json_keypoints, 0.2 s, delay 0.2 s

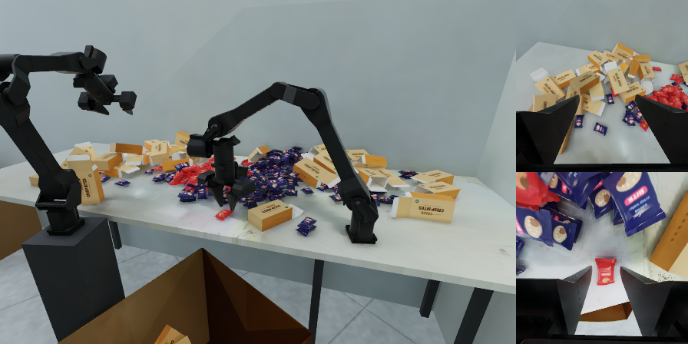R 102 -31 33, -2 -2 -100, -56 -82 3, 42. L 350 399 271, 74 -1 -67, 0 -100 2, 86. Camera -599 -159 405, 94 4 -35, 5 -100 0
{"right": {"points": [103.9, -28.1, 153.4, 119.2, -5.0, 32.6, 84.2, -56.2, 34.2]}, "left": {"points": [261.2, 400.2, 351.5, 350.5, 346.2, 272.0, 350.3, 452.1, 270.4]}}

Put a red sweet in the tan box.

{"right": {"points": [102.9, -26.9, 133.5, 118.2, -3.9, 12.7, 83.3, -54.8, 14.4]}, "left": {"points": [261.2, 400.4, 351.4, 350.4, 346.1, 271.9, 350.4, 452.1, 270.3]}}
